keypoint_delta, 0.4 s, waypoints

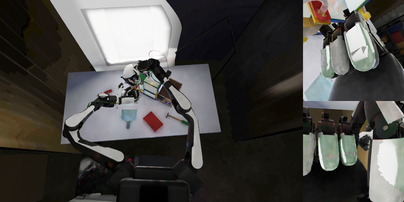R -118 951 469, -18 65 -74, 93 -14 -35, 0, tips 45 89 68, 48 63 72, 24 79 11, 36 79 -5, 51 78 -21. L -120 1021 470, 29 59 75, 93 1 -37, 41, tips 20 -109 69, 21 -40 72, 16 -78 7, 32 -76 -5, 50 -74 -17. Camera 1191, 0 94 35, 100 -1 0

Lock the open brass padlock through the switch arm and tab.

R502514500500500500500500499i500499500 L500499500463498518538499487t500500500i500500500
